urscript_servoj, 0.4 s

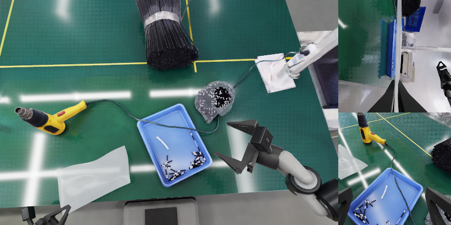R joints -52 92 -64 -120 63 -8 -34, 425 -196 342, 50 77 -40, 84 -54 0, 89. L joints 46 37 48 -106 90 74 -44, 263 319 88, 71 -69 -13, 10 -9 99, 4. Camera 340 -22 852, 32 -6 -95, -8 -100 3
servoj([-0.9035, 1.6007, -1.1146, -2.0937, 1.0977, -0.1439, -0.5893]) # right
rq_move(3) # right
servoj([0.7959, 0.6390, 0.8296, -1.8456, 1.5688, 1.3000, -0.7677]) # left
rq_move(245) # left

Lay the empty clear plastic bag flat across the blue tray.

rq_move(1) # right
servoj([0.6929, 0.7593, 0.6598, -1.8620, 1.5052, 1.2979, -0.8109]) # left
rq_move(255) # left
